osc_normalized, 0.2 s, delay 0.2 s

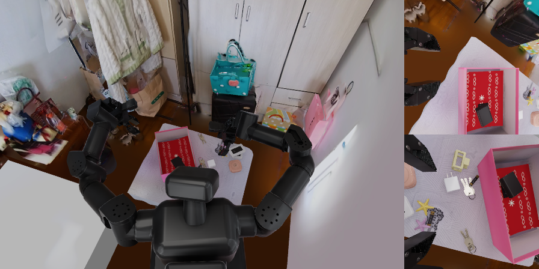R 484 -128 107, 0 34 -94, 100 -2 0, 77. L 587 316 170, 8 -42 -90, -98 -19 0, 25. Camera -184 -10 1304, 53 -2 -84, -3 -100 1

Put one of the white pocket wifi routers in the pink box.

[0.036, -0.163, -0.020, 0.002, -0.004, 0.157, -0.87, 0.000, 0.000, 0.000, 0.000, 0.000, 0.000, 0.36]
